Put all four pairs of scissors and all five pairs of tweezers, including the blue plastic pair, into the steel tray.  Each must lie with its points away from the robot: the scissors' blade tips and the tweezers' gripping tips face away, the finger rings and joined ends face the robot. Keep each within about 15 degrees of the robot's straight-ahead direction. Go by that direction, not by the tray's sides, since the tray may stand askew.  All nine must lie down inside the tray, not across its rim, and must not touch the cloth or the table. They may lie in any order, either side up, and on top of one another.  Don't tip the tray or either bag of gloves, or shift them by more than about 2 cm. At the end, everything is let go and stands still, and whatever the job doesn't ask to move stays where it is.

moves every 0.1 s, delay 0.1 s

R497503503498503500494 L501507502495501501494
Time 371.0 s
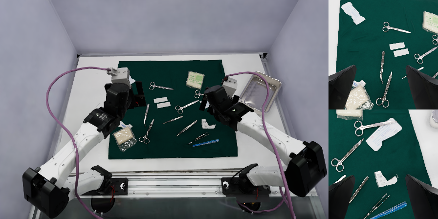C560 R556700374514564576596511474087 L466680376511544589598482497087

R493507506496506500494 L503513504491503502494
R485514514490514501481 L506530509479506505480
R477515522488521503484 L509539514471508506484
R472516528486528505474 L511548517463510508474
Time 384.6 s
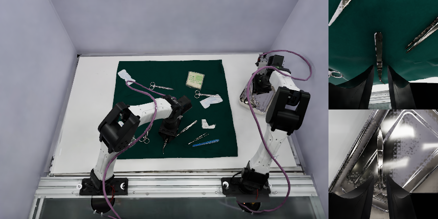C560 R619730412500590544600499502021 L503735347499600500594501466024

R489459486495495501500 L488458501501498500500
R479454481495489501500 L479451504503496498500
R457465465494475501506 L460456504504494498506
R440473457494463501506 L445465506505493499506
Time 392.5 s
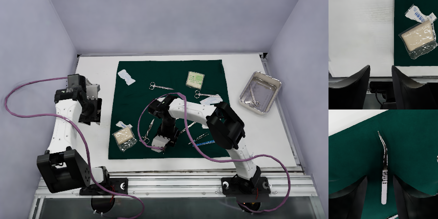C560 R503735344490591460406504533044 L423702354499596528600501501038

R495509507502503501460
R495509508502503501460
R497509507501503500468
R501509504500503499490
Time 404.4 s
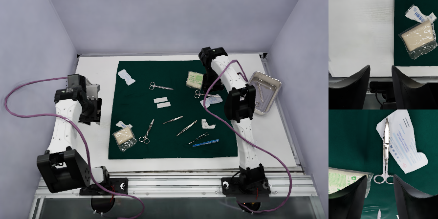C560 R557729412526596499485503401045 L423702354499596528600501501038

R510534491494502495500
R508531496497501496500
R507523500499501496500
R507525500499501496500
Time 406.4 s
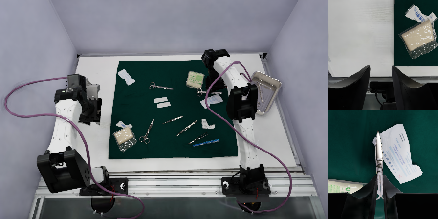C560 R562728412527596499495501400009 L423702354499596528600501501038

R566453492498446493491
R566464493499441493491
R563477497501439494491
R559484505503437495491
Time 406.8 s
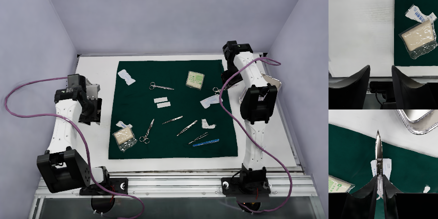C560 R584716408527596510543497410009 L423702354499596528600501501038

R557490508504437497491
R555491510505436498491
R554491511506436499491
R554492511507436499491
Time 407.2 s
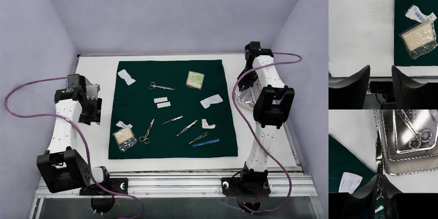C560 R601718408518596519579497438009 L423702354499596528600501501038

R546498510507441499491
R539506509507447499491
R522517508506460499491
R510525509505471499491
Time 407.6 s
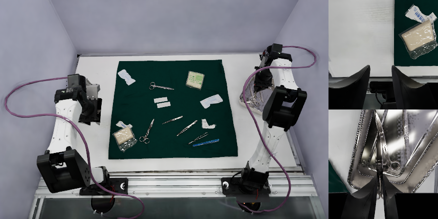C560 R619720408504596528599500485009 L423702354499596528600501501038

R501526509504481500491
R498520510504488500491
R499511511504493500491
R500507510503495500491
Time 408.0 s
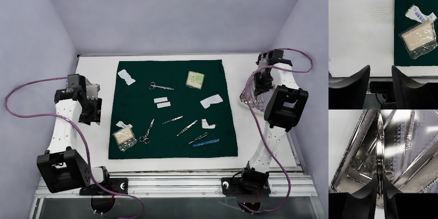C560 R619726408501596530600500498009 L423702354499596528600501501038

R500504508502496500491
R499504506502497500491
R499504506501497501491
R498504505501497501491
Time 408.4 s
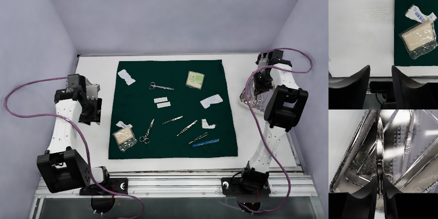C560 R619727409501595531600499499009 L423702354499596528600501501038

R498504505501497501491
R498504505501497501491
R499504505501497501491
R499504504501497501491
R498504504
R499504504
R498504504
R498503504
R499503503
R499504503
R498510504500497501491
R498516505500497501491
R498524506501496501491
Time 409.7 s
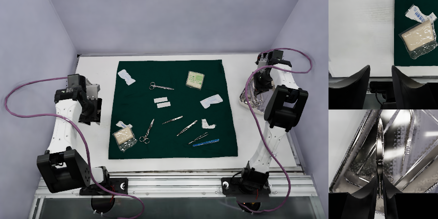C560 R619727410501595532600499499009 L423702354499596528600501501038

R498531506500496502491
R498530506500496502491
R498524507501496501491
R498515507501497501514
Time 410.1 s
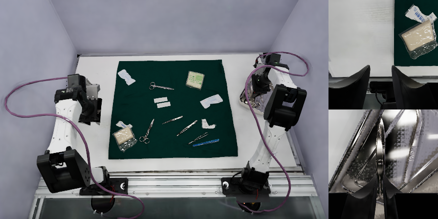C560 R619733410500595531600500500009 L423702354499596528600501501038

R499508507502497501513
R499507506502497501512
R498508505501497501500
R498508503500497501500
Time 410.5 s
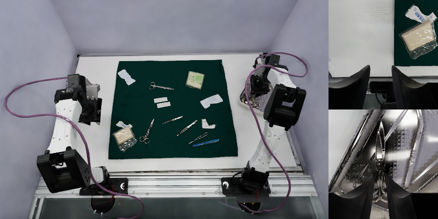C560 R619734410500595532600500501021 L423702354499596528600501501038

R498507503
R498506503
R498499503
R498491503
R498471503500497501500
R498451503500497501500
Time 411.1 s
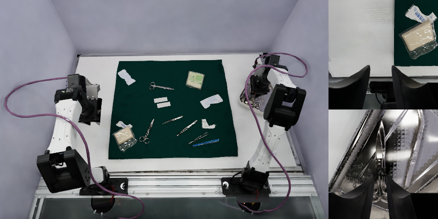C560 R619734410499595531600500501021 L423702354499596528600501501038

R486440501501491501500
R474438494501485501500
R447453480500474501509
R427460475501464501509
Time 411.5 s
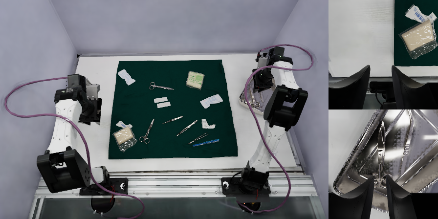C560 R616721410498595530600500508023 L423702354499596528600501501038

R411475472503456502512
R407490471503452502506
R410502471503452502510
R413506476504452503507
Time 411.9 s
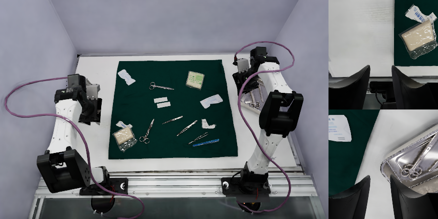C560 R592717400485595526590502543035 L423702354499596528600501501038

R413501479506452504509
R411494480507451505505
R410490479507451505500
R410489477506451506500
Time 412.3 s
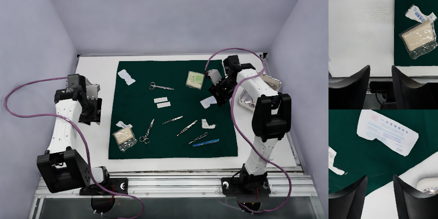C560 R562720391472595515556503583044 L423702354499596528600501501038

R410491473505451506500
R411493471503451506500
R411496470501452505500
R410499472500452505500
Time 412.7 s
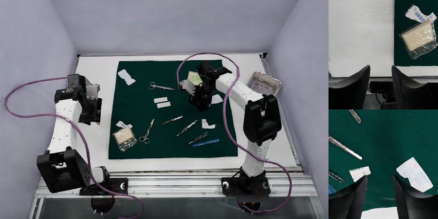C560 R535718382464593504512500599044 L423702354499596528600501501038

R419510473498456503500
R430517472497460502500
R453517478496471502500
R471514485497480502500
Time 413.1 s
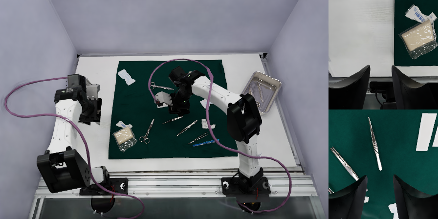C560 R513722376464593492476499597044 L423702354499596528600501501038

R486507492497488502500
R492501496498493502500
R492499496497495502500
R492500496497496502500
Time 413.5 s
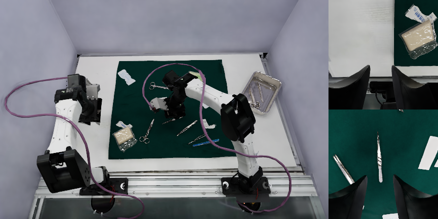C560 R510724374465593487466500594044 L423702354499596528600501501038

R493500496497496502500
R493501496497497502500
R493501496497497502500
R493501495497497502500
R492501495497497502500
R493501495497497502500
R493501496497497502500
R493501496497497502500
R493501495497497502500
R492507495496496502500
R492513495495496503500
R491523495494495503500
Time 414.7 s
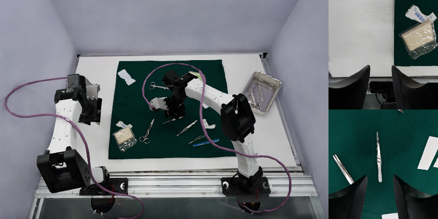C560 R510724374465593487465500594045 L423702354499596528600501501038

R491531494494495503500
R493535494495495503500
R495534494495496502500
R494530497497497503500
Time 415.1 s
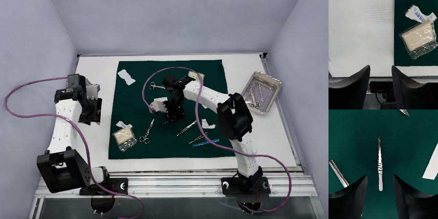C560 R509731373465592484463502593045 L423702354499596528600501501038

R493528499497497503500
R494525498497497503500
R494523498497497503500
R495516497497497502500
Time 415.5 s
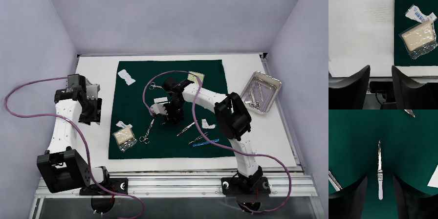C560 R509735374465592484463502593045 L423702354499596528600501501038

R495509497497497502500
R495509497497497502460
R495509497497497502460
R496509496496498501468
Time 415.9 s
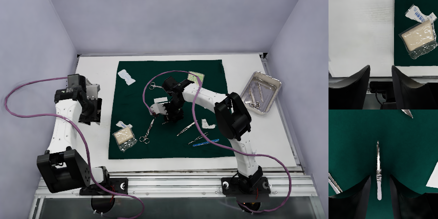C560 R508735374464592485462501593020 L423702354499596528600501501038

R497509494496498501493
R498509493495498501493
R498509493495498500493
R498502493495498500493
R498495493495498500493
R501477495496499501493
R503460497496500501493
R518451504497508502493
